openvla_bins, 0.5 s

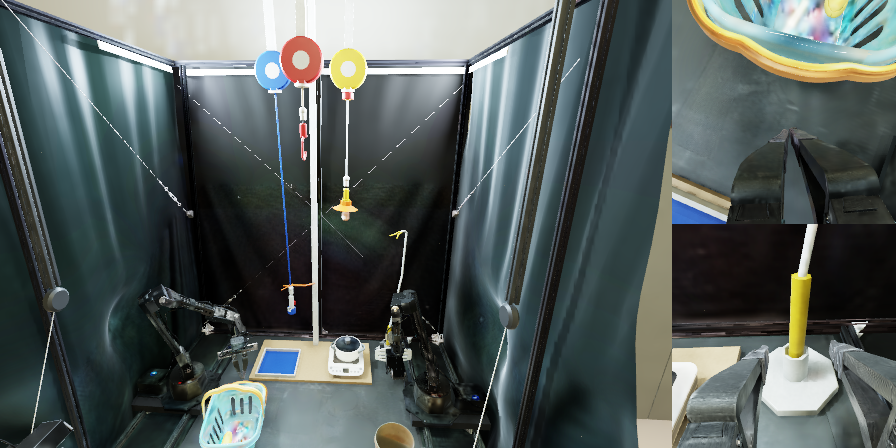R 240 529 1444, 3 -20 98, 100 1 -3, 48. L -363 589 1252, 24 92 -32, -92 11 -38, 0. Camera 1026, 1 -96 -28

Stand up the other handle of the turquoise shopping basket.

128 128 128 128 128 128 201 128 128 128 127 128 127 0
